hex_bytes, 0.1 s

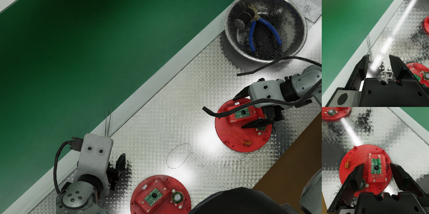R 182 715 229, -70 70 -15, -21 -1 98, 60. L -102 675 126, 21 72 66, 96 -3 -26, 47. Camera 729, 0 95 32, 100 0 0

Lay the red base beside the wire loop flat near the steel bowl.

80680280480080080036480F7C98188447E27CB70C
